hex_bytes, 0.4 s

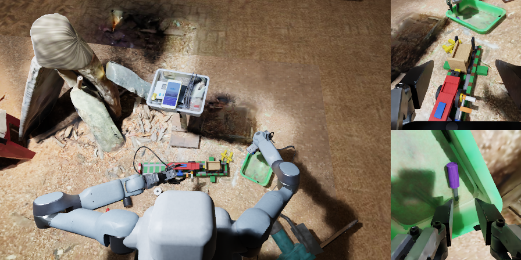R 432 1507 513, 16 97 17, -58 -4 81, 26. L -59 1252 287, 79 51 34, 31 15 -94, 69. Camera 1568, 0 92 40, 100 0 0

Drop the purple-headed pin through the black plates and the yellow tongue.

7F07839246648A67D5D8B8008008008008008004FA
